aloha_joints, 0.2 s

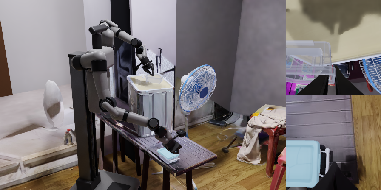R joints -12 11 -10 -72 -24 27 -53, 556 -130 92, 32 48 -82, 80 -60 -5, 0. L joints -86 119 -93 -143 -79 -35 -25, 252 303 424, 51 6 -86, -12 99 -1, 9. Camera 890 -1583 993, -33 88 -34, 94 35 0
[-1.505, 2.083, -1.627, -2.502, -1.373, -0.619, -0.436, 0.10, -0.215, 0.193, -0.175, -1.250, -0.417, 0.478, -0.927, 0.00]

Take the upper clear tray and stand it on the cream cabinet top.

[-1.557, 2.091, -1.746, -2.450, -1.465, -0.595, -0.385, 0.00, -0.215, 0.193, -0.175, -1.250, -0.417, 0.478, -0.927, 0.00]
